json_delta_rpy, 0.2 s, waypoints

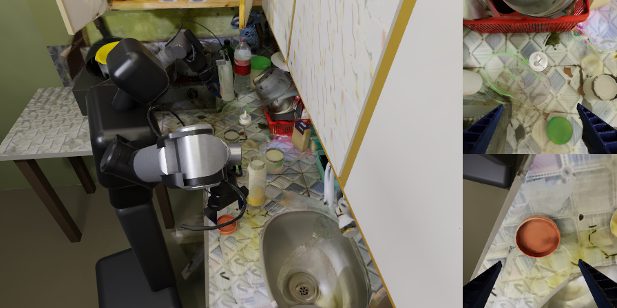R 242 -273 73, 1 -1 -100, 97 25 0, 103. L 439 310 198, 55 -17 -82, -28 -96 1, 103. Camera 14 -867 986, 27 67 -69, 92 -38 -1

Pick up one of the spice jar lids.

{"right": {"position": {"x": -1.5, "y": 1.0, "z": -30.6}, "rotation": {"roll": -0.2, "pitch": 0.2, "yaw": 0.3}}}
